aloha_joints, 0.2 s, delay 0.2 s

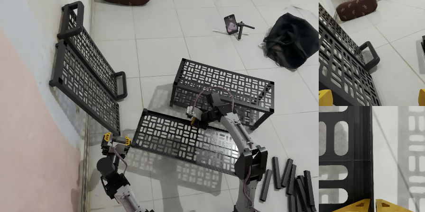R joints 12 124 114 -62 -26 -57, 463 -44 152, 18 50 -85, 96 -29 3, 3. L joints 36 70 30 34 42 21, 349 339 247, 99 -10 -8, -12 -95 -29, 67. Camera -13 204 1100, 52 -6 -85, -4 -100 5
[0.634, 1.217, 0.520, 0.596, 0.738, 0.364, 0.72, 0.209, 2.167, 1.985, -1.074, -0.459, -0.994, 0.03]

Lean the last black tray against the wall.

[0.575, 1.079, 0.443, 0.580, 0.831, 0.669, 0.74, 0.215, 2.096, 1.923, -1.013, -0.424, -0.828, 0.00]
